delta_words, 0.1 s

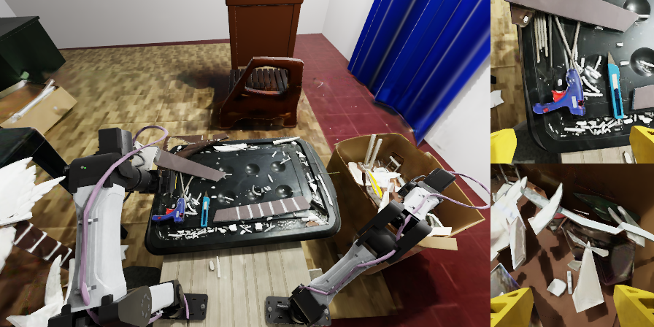R 664 718 409, 56 73 38, 57 -1 -82, 59. L -277 501 343, 1 87 49, 100 -1 -2, 79. Camera 754, -1 77 64, 100 2 0

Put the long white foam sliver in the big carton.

R right 1 up 12 away 4 tipaway 1 tipright 1 open 1 L right 0 open 1
